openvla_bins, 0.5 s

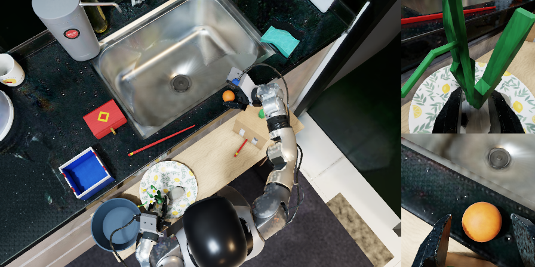R 97 -128 1134, -67 -8 74, 42 -86 29, 62. L -127 208 1076, 20 -86 46, 98 17 -11, 24. Camera 1070, 0 -30 -95

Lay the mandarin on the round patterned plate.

129 128 128 129 130 126 72 128 128 128 128 128 128 0
